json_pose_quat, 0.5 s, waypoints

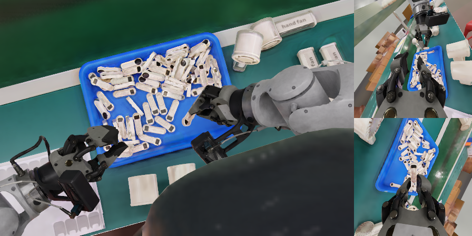R 334 -42 148, 26 60 -76, 72 40 56, 14. L 298 121 247, 30 -95 -9, -76 -18 -62, 21. Camera 183 42 1022, 16 -4 -99, -26 -96 0
{"right": {"position": [0.334, -0.042, 0.148], "rotation": [0.021, -0.422, -0.837, -0.347], "gripper": 0.014}, "left": {"position": [0.298, 0.121, 0.247], "rotation": [0.197, 0.418, -0.608, 0.646], "gripper": 0.021}}

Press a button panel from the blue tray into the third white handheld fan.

{"right": {"position": [0.318, -0.036, 0.192], "rotation": [-0.003, -0.209, -0.827, -0.522], "gripper": 0.000}, "left": {"position": [0.290, 0.087, 0.240], "rotation": [0.056, 0.165, -0.675, 0.716]}}
